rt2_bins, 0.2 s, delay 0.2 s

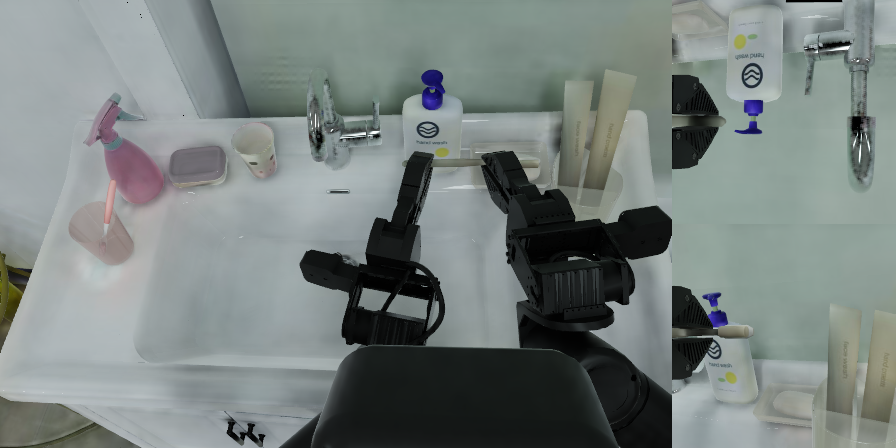R 507 -74 197, 90 26 -35, -36 1 -93, 9. L 510 21 196, 97 -23 -6, 6 0 100, 10. Camera -2 6 879, 51 16 -84, 8 -99 -13

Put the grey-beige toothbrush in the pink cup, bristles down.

0 125 127 129 128 128 128 183 128 129 128 128 128 128 255
